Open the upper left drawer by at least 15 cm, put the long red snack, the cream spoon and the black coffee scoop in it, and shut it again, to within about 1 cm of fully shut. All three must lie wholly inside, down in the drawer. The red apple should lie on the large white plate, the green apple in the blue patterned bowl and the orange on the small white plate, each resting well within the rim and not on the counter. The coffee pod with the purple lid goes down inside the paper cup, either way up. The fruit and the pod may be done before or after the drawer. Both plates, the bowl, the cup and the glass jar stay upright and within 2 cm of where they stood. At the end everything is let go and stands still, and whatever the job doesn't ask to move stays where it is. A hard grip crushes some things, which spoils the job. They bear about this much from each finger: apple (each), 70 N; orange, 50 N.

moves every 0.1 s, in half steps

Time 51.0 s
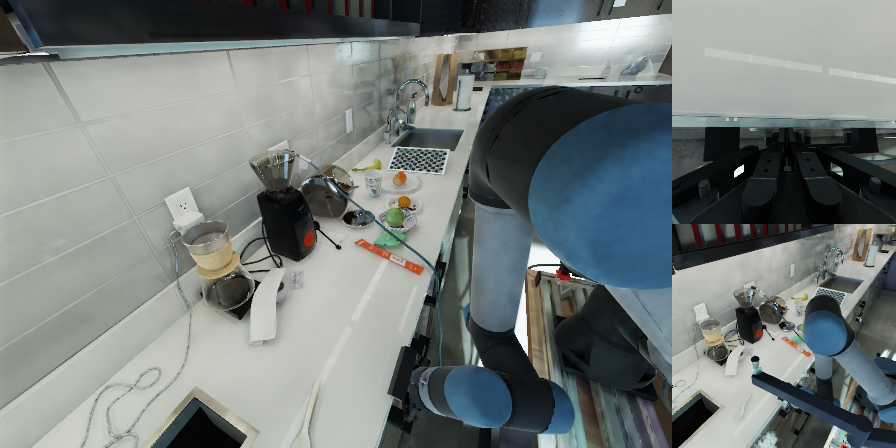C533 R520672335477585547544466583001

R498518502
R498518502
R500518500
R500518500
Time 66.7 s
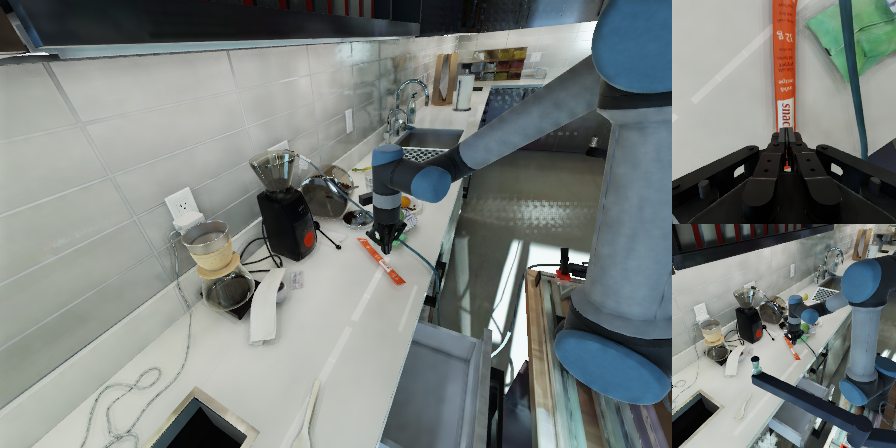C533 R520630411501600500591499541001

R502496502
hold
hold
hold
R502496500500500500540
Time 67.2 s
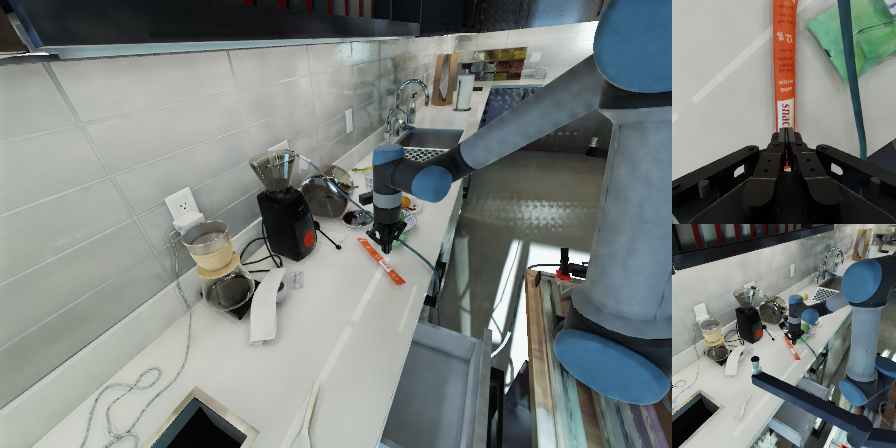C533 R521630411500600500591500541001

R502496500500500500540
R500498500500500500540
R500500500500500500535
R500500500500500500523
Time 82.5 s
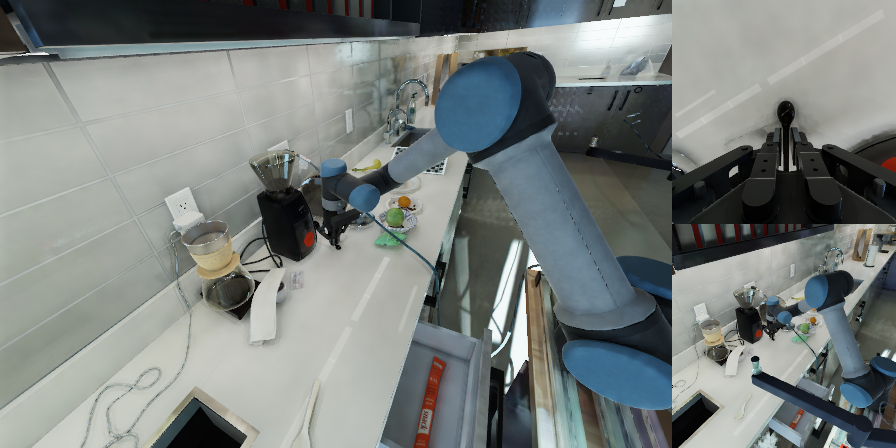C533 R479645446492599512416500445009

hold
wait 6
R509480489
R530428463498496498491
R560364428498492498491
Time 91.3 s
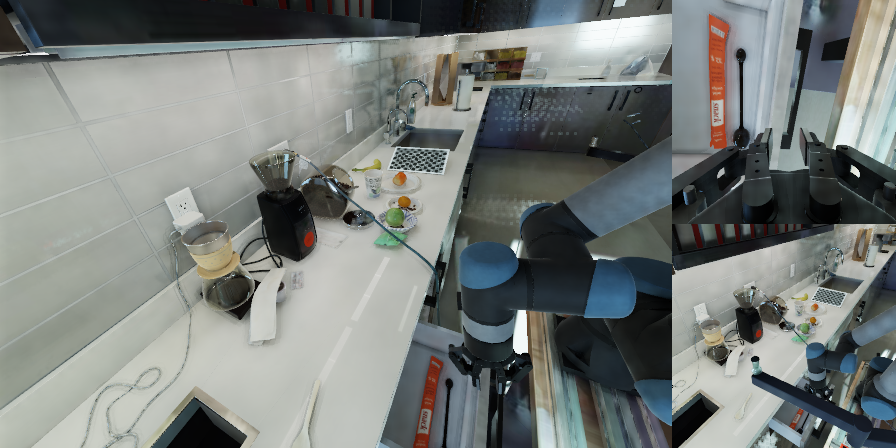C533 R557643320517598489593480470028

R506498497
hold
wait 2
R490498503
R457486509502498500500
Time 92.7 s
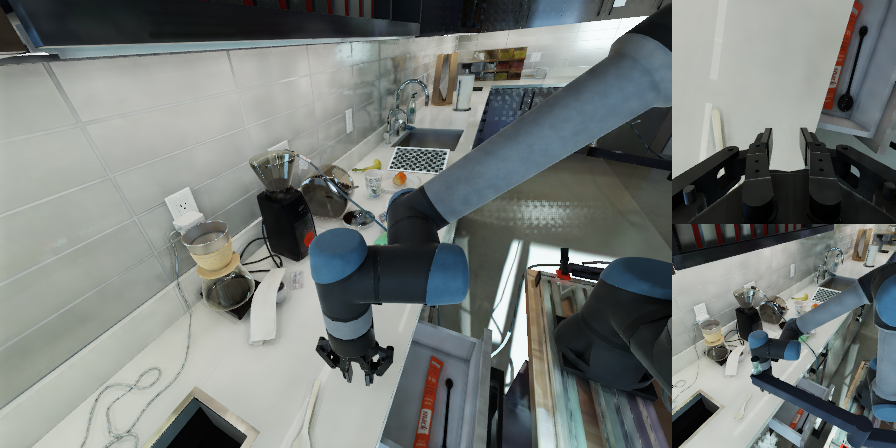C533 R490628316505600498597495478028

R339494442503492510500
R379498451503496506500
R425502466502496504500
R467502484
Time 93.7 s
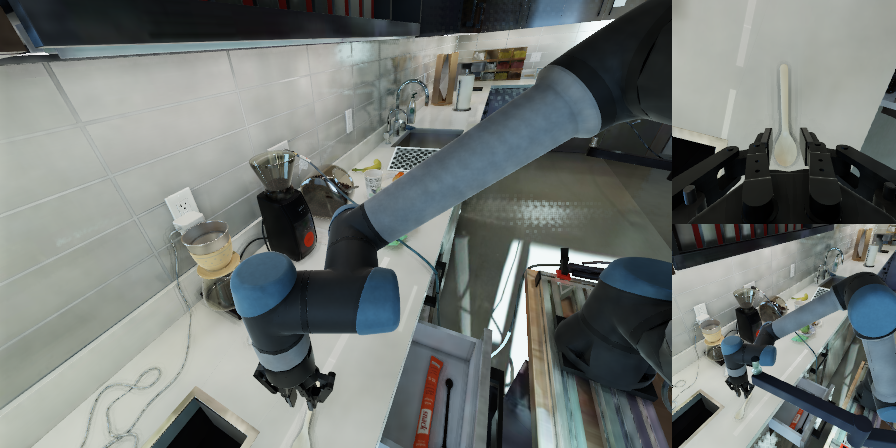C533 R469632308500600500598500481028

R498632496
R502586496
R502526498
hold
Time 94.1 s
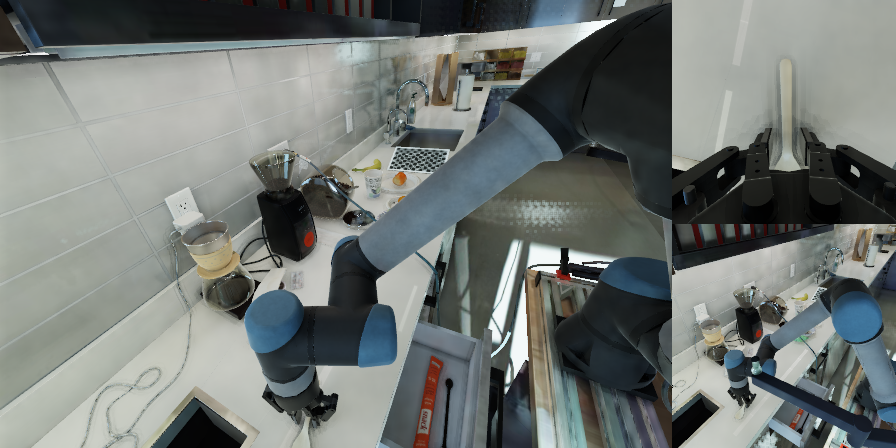C533 R469645308500600500598500481028

hold
hold
R500500500500498500472
R500498500500498500472
R500496500500498500475
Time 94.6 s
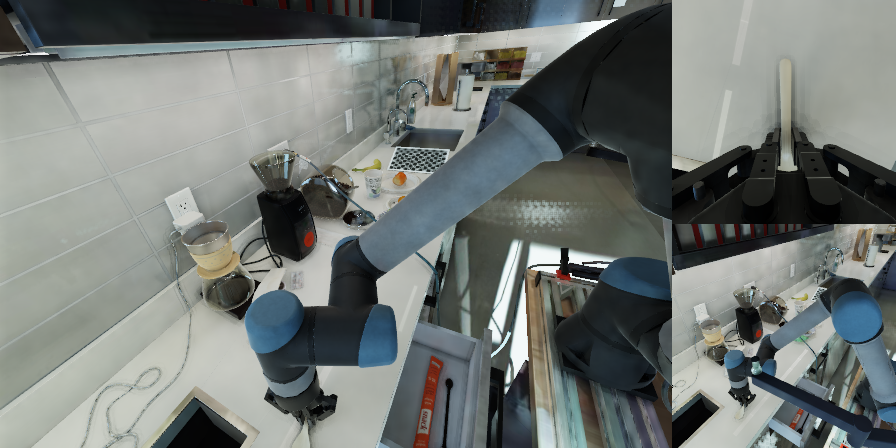C533 R469645308501600500598499482010

R500496500500500500490
R500494500500500500491
R498494500500500502491
R498494500500500502491
R498494500
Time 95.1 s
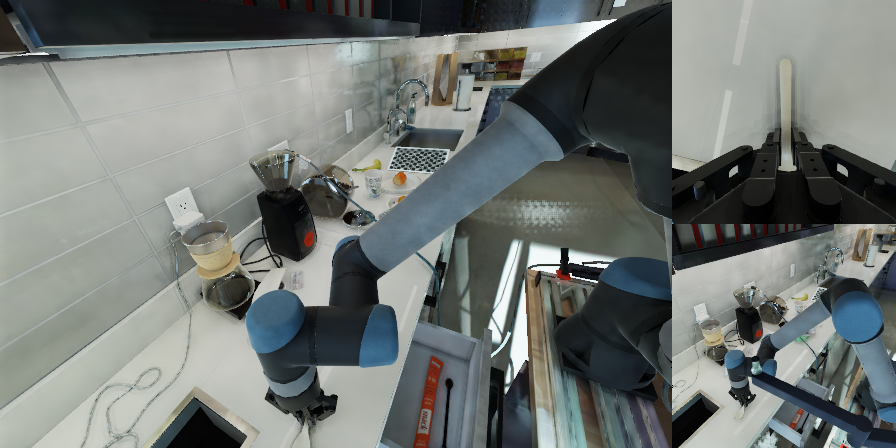C533 R469645308500600500598500482009

R498494500
R498496500
hold
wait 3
R506474503
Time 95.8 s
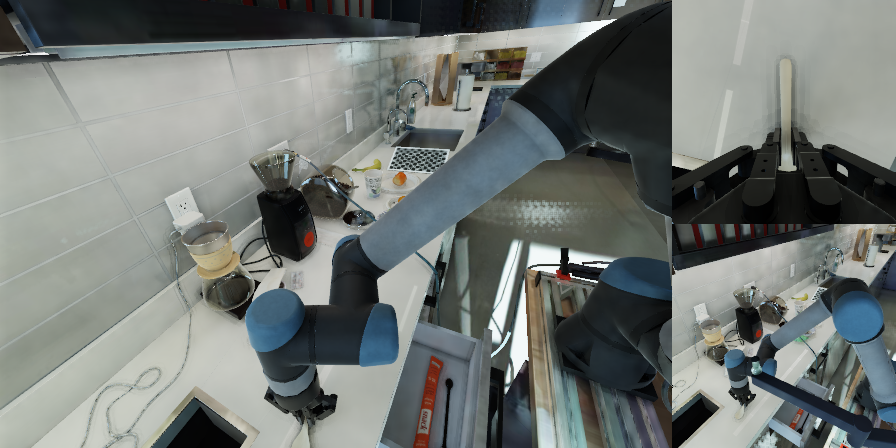C533 R469644308500600500598500482009

R519430508
R525412511
R519444508
R508484503
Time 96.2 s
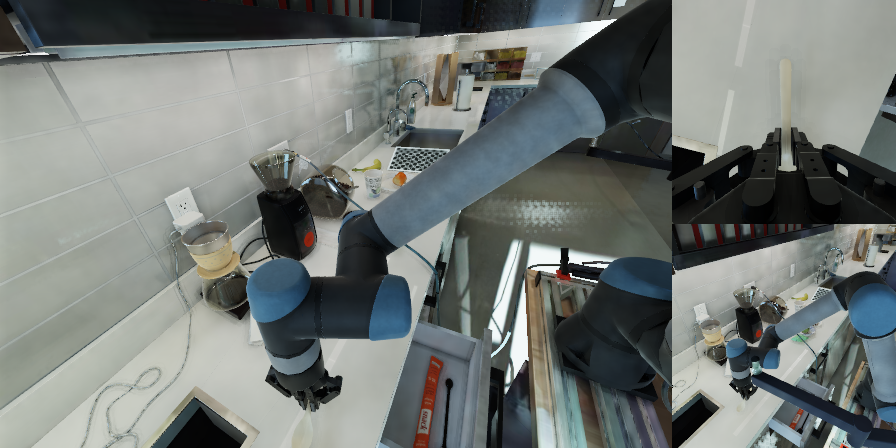C533 R472632309499600500598500482009

R504504500
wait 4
R513502511500500498491
R544504539501504494491
R590508576499508488491
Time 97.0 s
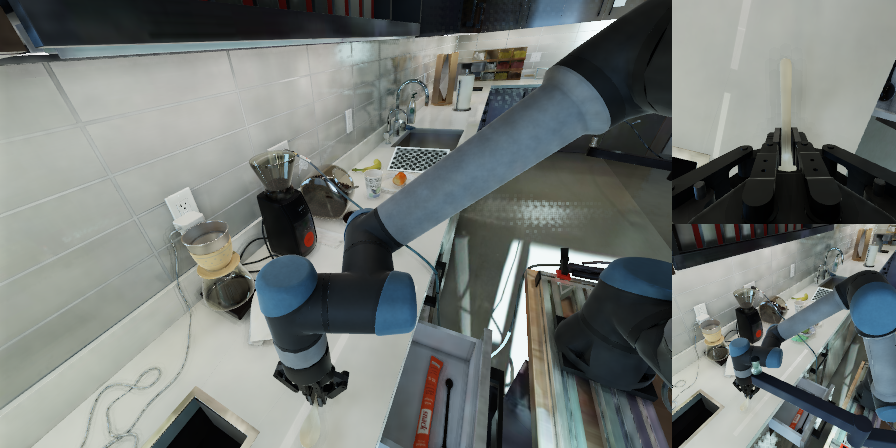C533 R477633313502600500598498481009

R640512604498512484491
R681516612496514479491
R710522601494514479491
R725528581492516477491
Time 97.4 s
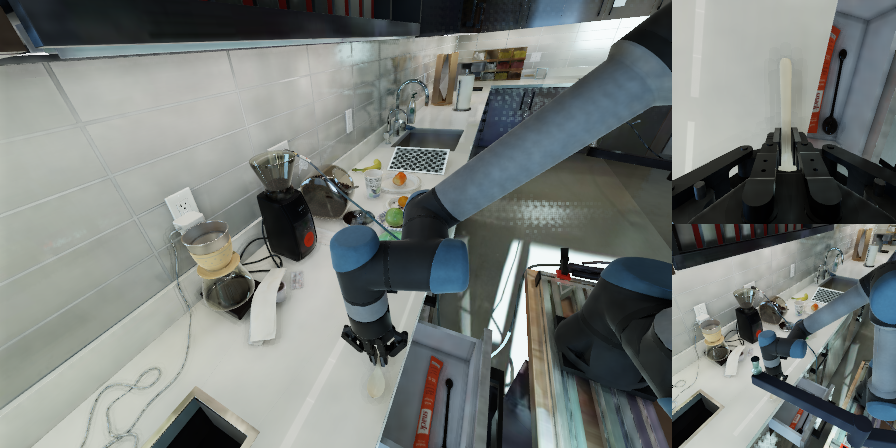C533 R511637332515599496595485472009

R726532553492516479491
R712534527490516481491
R683534504490512485491
R642528493491510487491
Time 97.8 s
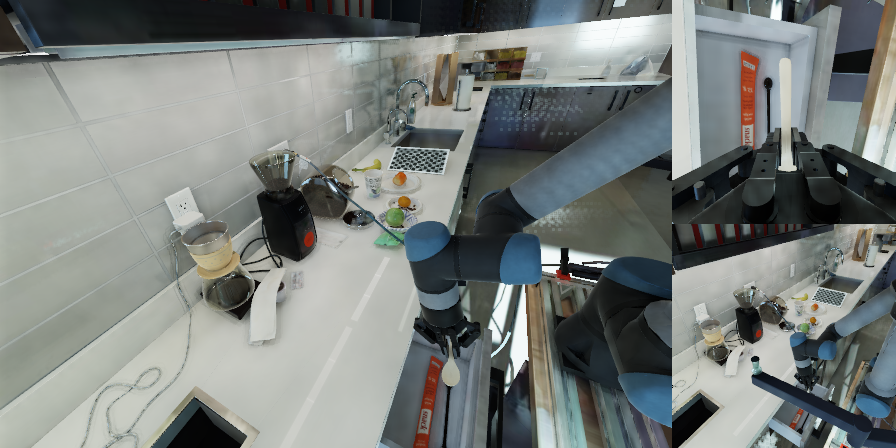C533 R548643336525596488589472465009

R588518489495506491491
R539508496
R508502499
hold
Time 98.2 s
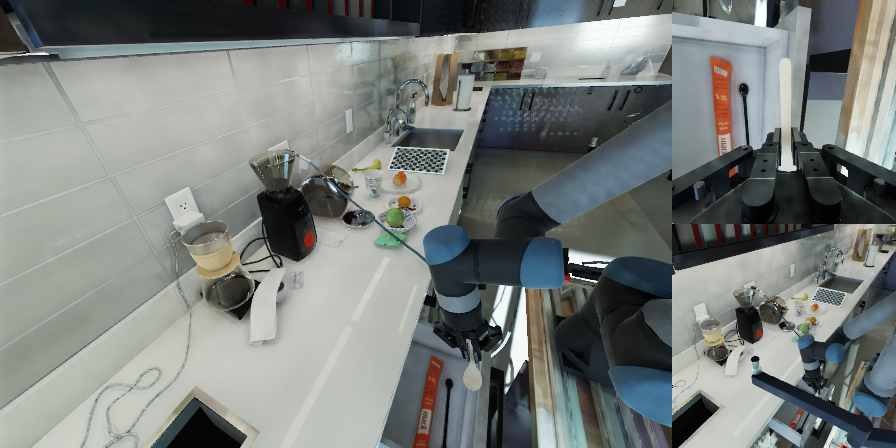C533 R556645335528595486588469464009

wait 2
R496508504
R487530507
R477562512
R470592513
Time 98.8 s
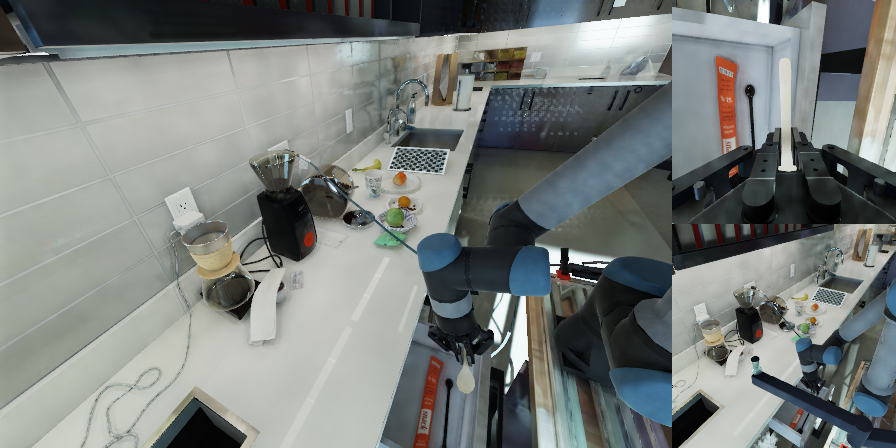C533 R553652336528595486588469464009

R471614509
R480626502
R490626495
R501614492
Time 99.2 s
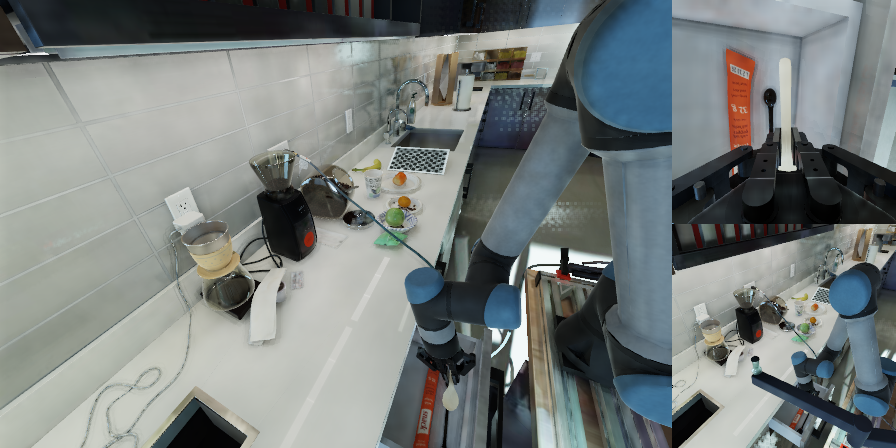C533 R550674337528595486588469464009

R505592489
R507560491
R505528494
R502508498
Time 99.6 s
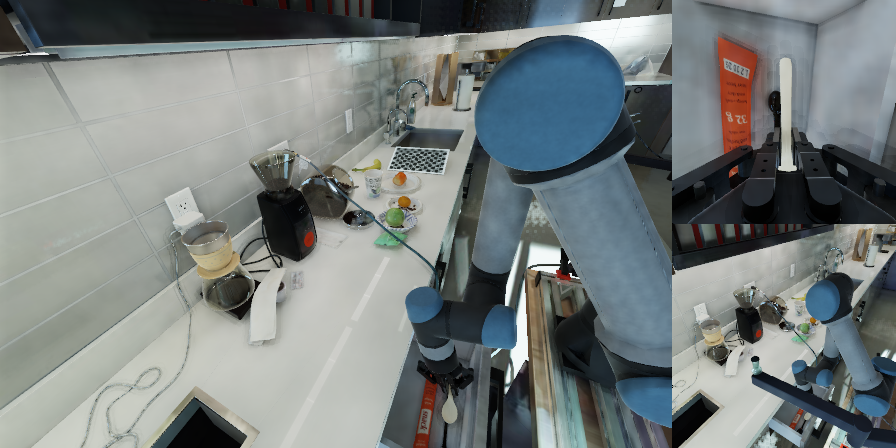C533 R550684336528595486588469464009

hold
hold
hold
R500500498500500500519
R500498498500500500519
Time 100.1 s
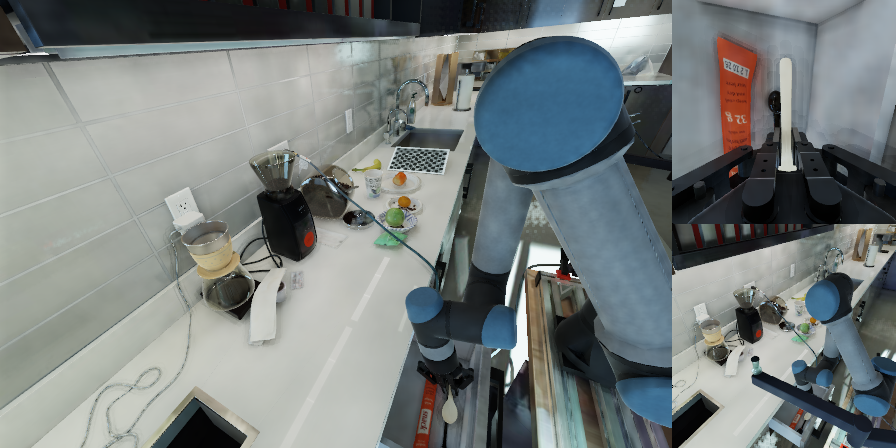C533 R551684336528595486588469464014

R500498500500500500519
R500498500500500500508
hold
hold
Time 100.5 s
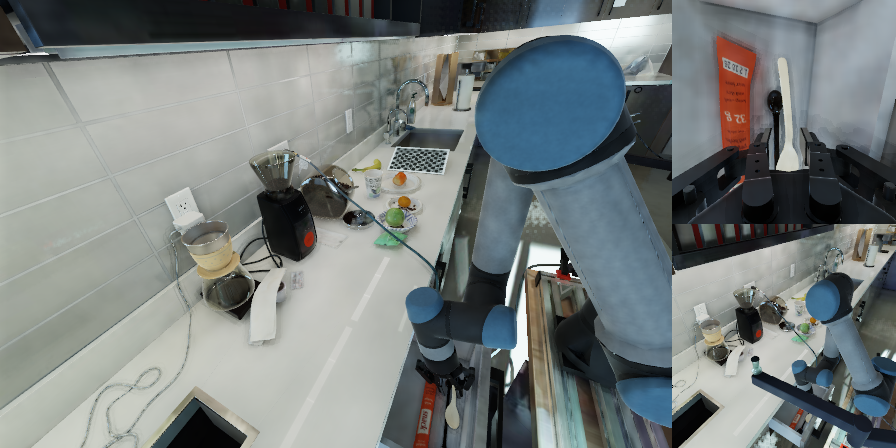C533 R551684336528595486588469464028

hold
hold
R498492500
R496476502500494502500
R492450501502488502500
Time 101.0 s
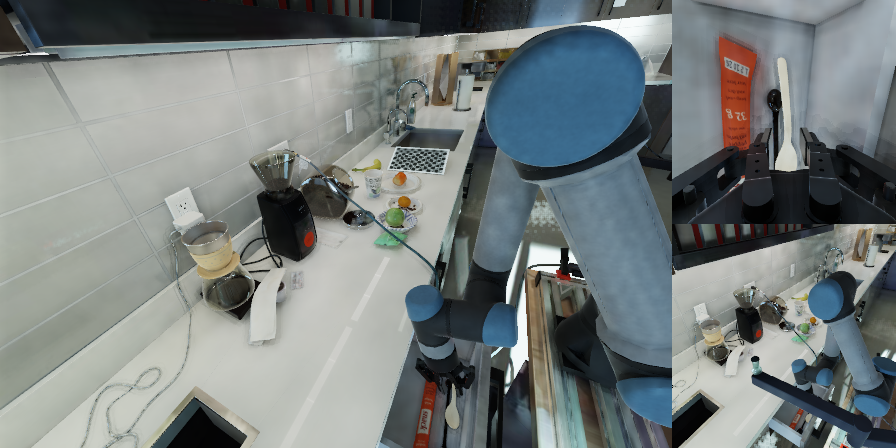C533 R550681336528595486589469466028

R492424499504480502500
R494402497504476502500
R501388494504472502500
R509382489506472503500
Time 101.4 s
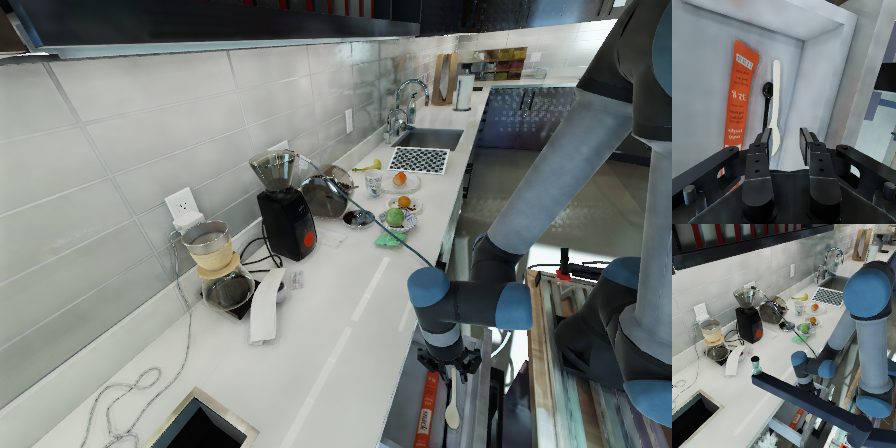C533 R550663335528596492593471479028

R520382484506472503500
R528388481506472503500
R534398482504474502500
R536416482504478502500
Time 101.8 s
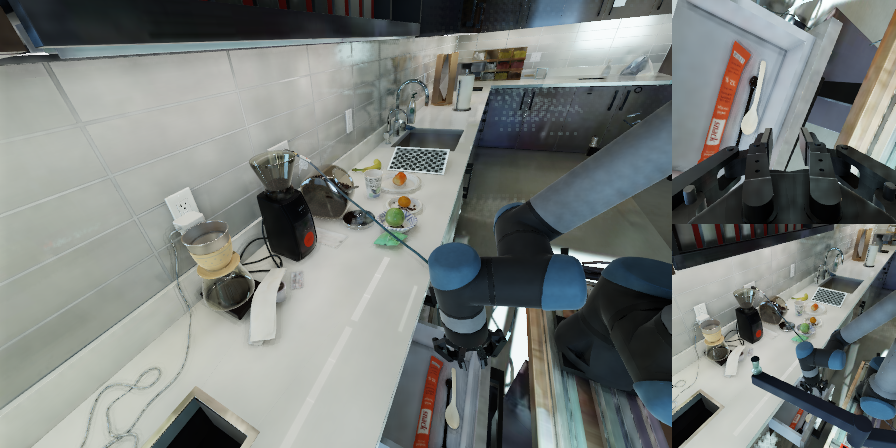C533 R556644331527596500596473494028

R530436487504482502500
R521462490502488500500
R508484497
R502496500
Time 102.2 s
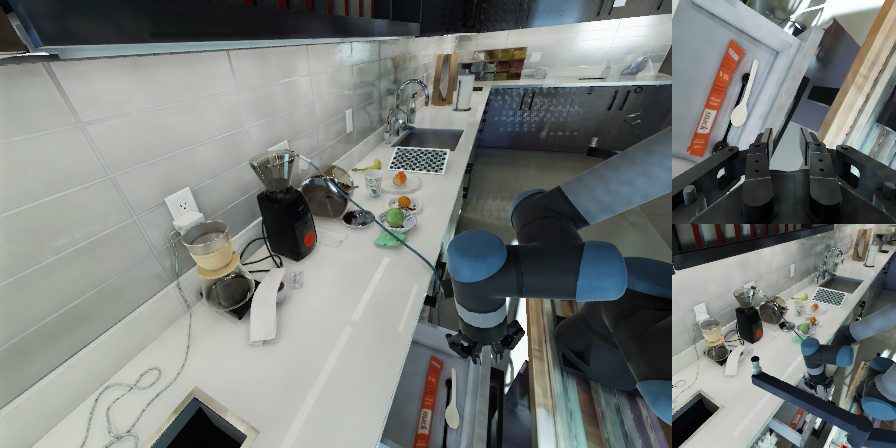C533 R559637329527596503596473500028

hold
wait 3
R498504496502494500500
R498518482504478500500
R498534462508454501500
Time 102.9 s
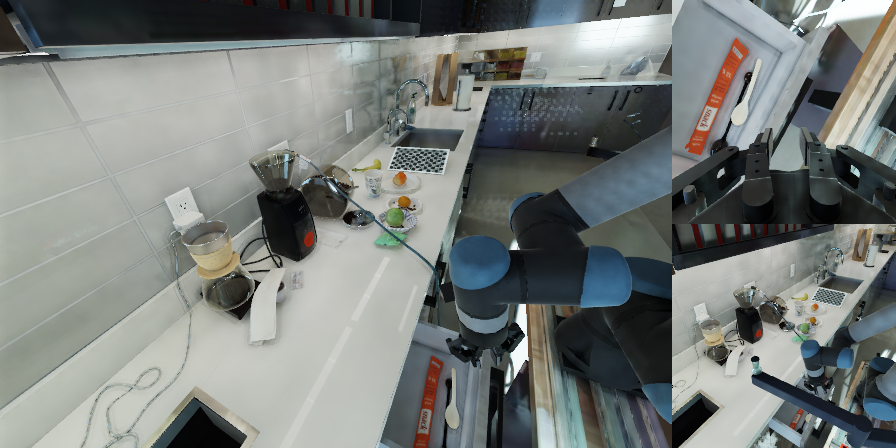C533 R559639328526596507596473508028

R502550442512432501500
R510556429514418502500
R519558422516414502500
R527554422516414504500
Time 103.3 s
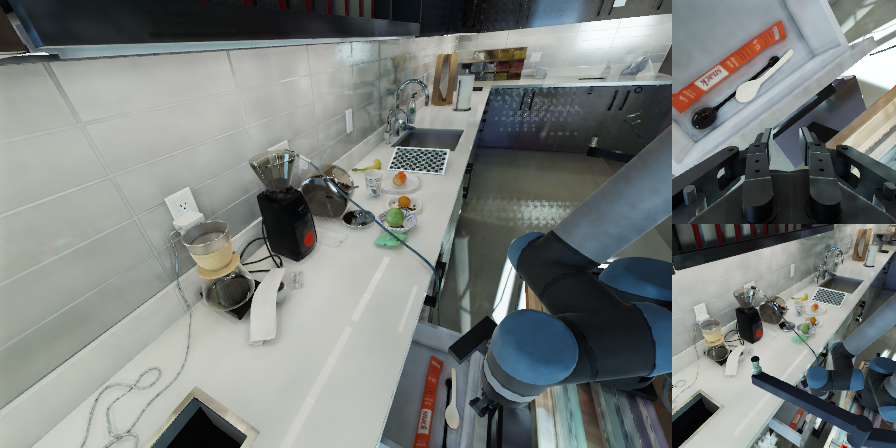C533 R560648315516595526581472551028

R530546429514424503500
R528534445510438503500
R522520466508460501500
R512510485504482500500
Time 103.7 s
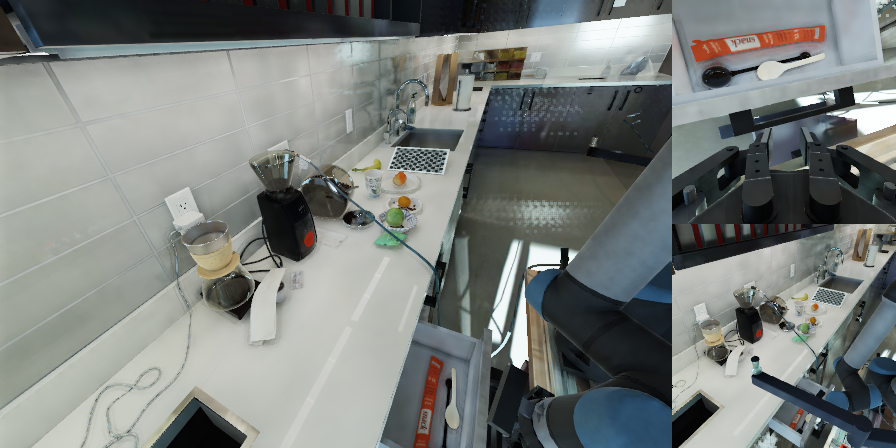C533 R564654306503593536559469575028

R506504497
hold
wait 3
R500506502500498500500
R495520508502494500500
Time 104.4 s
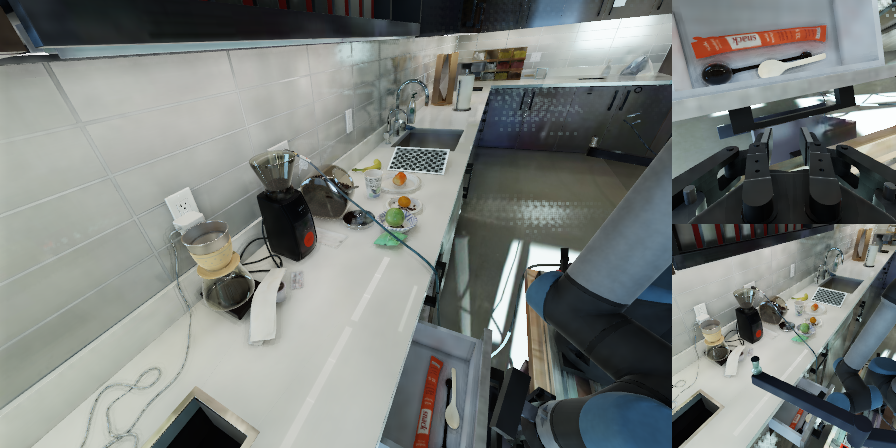C533 R564655305502593536558469576028

R491538513502488500500
R490552521504484500500
R491556525504482500500
R497554528506482499500
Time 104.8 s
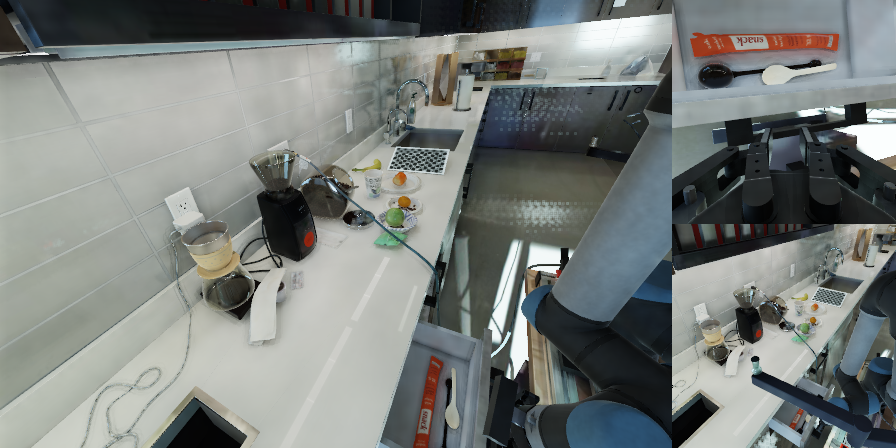C533 R563664309498592538550468580028

R501548526504482498500
R506538523504486498500
R504524517502490500500
R503510508
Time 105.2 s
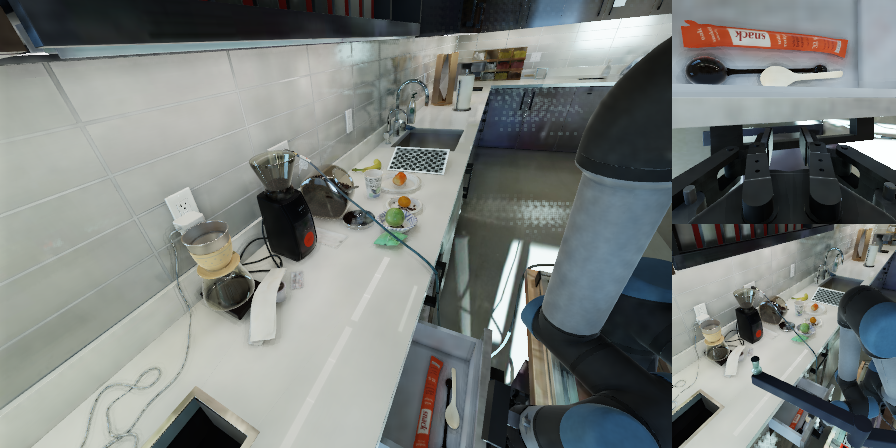C533 R563670312495592540543466584028

R502502504
hold
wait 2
R491500507502500502500
R481500512504500504500
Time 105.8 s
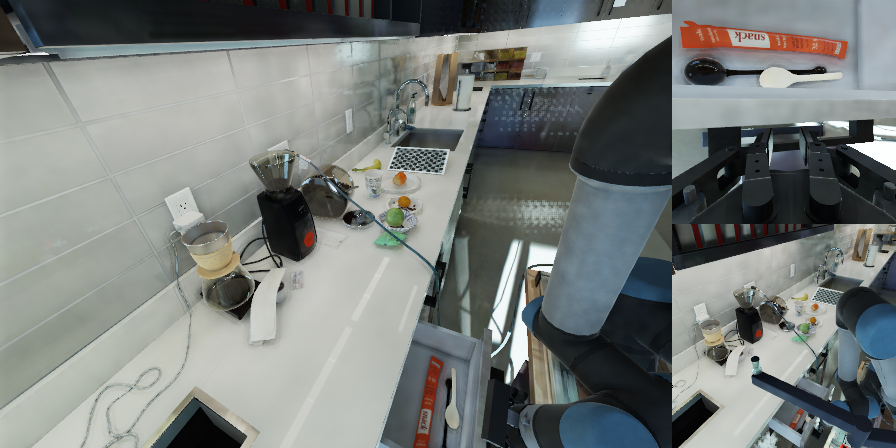C533 R562670313494591540543466583028

R474500515504498504500
R472500513504498504500
R472500513503498506500
R470500515503498506500
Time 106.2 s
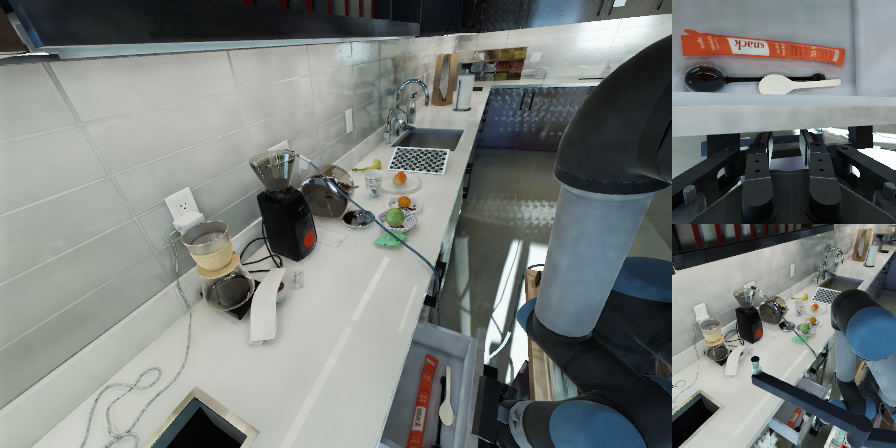C533 R558670316491590542543466583028

R470500515503498506500
R470500515503498506500
R470500515503498506500
R470500515503496506500
